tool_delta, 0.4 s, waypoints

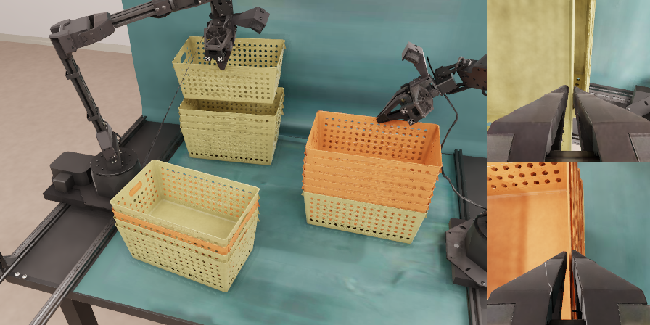R 304 561 907, -78 61 16, 30 13 94, 2. L -69 486 1064, 3 99 16, -19 17 -97, 2. Camera 807, -2 60 80, 100 4 0

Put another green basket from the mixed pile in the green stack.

R500500500500500500498 L498509557499500499498
